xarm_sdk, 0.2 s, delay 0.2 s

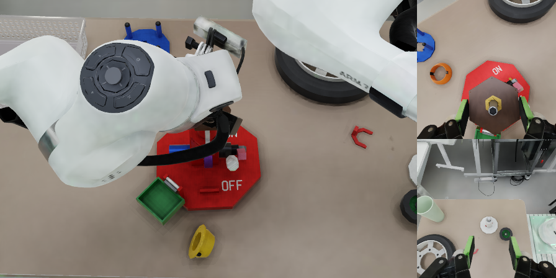R 373 -291 403, -2 -70 -71, -100 2 0, 51. L 394 8 195, 44 -23 -87, -47 -88 0, 68. Camera -13 -8 861, 47 2 -88, 2 -100 -1
right.set_servo_cartesian([373.0, -291.3, 402.6, 179.8, -44.4, -91.1])
right.set_gripper_position(520)
left.set_servo_cartesian([394.4, 8.4, 194.5, -179.8, -29.5, -28.2])
left.set_gripper_position(699)

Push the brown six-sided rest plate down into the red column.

right.set_servo_cartesian([373.1, -291.3, 402.8, 179.9, -44.5, -91.1])
right.set_gripper_position(524)
left.set_servo_cartesian([394.6, 8.9, 186.0, -179.7, -29.5, -28.2])
left.set_gripper_position(294)
